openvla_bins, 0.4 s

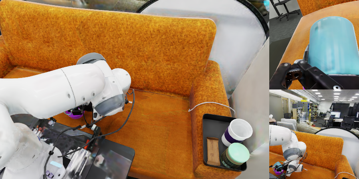R -391 104 1169, -96 6 29, 21 -54 82, 81. Camera 1065, 0 -61 -79

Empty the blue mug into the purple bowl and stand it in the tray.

128 129 128 128 128 128 119
